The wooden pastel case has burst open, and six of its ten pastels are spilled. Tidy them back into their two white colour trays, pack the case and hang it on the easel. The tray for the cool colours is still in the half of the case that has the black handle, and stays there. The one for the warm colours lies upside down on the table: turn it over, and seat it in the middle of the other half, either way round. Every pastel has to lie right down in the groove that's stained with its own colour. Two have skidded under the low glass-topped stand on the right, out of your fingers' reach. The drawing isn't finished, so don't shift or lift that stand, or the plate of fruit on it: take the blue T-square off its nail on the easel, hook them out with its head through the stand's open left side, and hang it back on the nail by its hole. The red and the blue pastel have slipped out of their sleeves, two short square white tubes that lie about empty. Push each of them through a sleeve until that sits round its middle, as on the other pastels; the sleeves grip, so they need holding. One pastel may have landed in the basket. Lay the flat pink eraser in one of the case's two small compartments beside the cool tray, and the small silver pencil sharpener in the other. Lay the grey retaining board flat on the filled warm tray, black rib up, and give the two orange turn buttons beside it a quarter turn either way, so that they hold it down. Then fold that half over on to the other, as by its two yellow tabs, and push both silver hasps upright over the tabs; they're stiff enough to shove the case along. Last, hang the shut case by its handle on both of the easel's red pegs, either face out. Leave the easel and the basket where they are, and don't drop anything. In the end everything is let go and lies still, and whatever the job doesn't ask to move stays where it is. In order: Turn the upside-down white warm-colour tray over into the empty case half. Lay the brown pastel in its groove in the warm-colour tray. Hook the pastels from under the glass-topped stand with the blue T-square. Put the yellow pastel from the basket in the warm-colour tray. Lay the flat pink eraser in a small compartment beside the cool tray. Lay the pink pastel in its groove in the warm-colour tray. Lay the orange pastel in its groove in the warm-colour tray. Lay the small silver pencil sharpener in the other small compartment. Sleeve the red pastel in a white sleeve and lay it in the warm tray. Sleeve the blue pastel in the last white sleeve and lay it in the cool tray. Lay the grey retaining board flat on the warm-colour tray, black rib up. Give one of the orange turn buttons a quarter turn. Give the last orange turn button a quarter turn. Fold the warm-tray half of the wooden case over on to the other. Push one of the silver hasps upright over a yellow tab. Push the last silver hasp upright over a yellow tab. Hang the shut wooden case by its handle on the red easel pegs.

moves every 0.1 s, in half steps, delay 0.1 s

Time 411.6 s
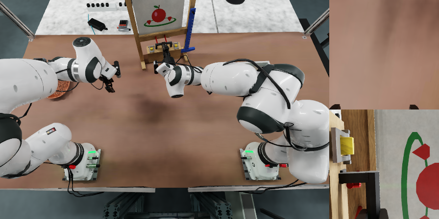C570 R497668420479494598502400494014e577597290 L417697359500600500522500403071e398565261

R489504506
R489504506
R489502506
R492502506
R497500505
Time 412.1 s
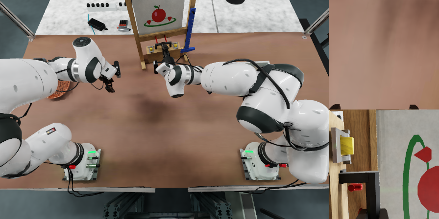C570 R496668420477495597501400495014e577597291 L417697359500600500522500403071e398565261

hold
hold
hold
hold
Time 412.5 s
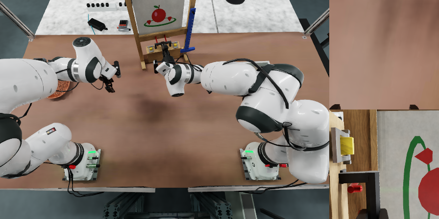C570 R496668420477495597501400495014e577598291 L417697359500600500522500403071e398565261

hold
hold
hold
hold
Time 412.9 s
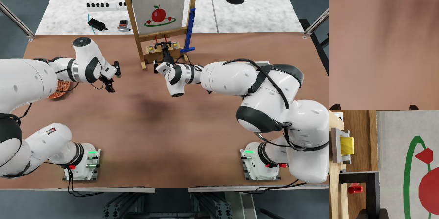C570 R496668421477495597501400495014e577598291 L417697359500600500522500403071e398565261

R500500503
R498500510
R497500515
R495500519
R495502522
R496502524
R496502524499500498490
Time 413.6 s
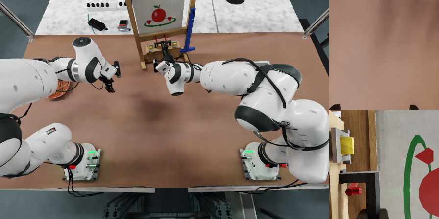C570 R496668423477495597502400495014e577599292 L417697359500600500522500403071e398565261

R495502522
R495502522
R495502522
R495502522
